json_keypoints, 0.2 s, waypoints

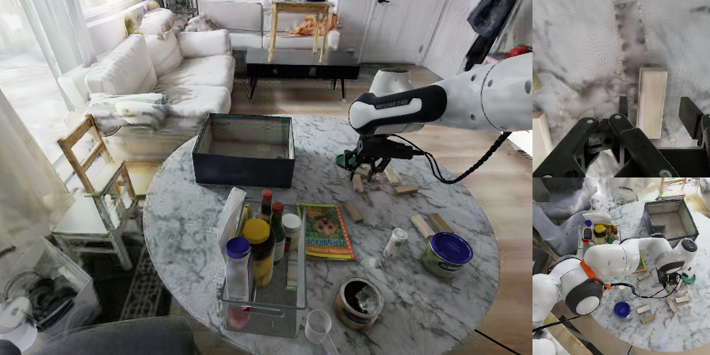R 717 -251 35, -2 0 -100, 70 71 -1, 53. Camera 369 454 597, 59 -51 -63, -63 -78 5
{"arm": {"points": [719.1, -251.3, 155.5, 691.5, -276.8, 35.8, 742.4, -224.7, 35.1]}}

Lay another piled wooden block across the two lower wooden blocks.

{"arm": {"points": [725.5, -254.9, 137.3, 701.7, -282.6, 17.4, 751.0, -229.4, 17.3]}}
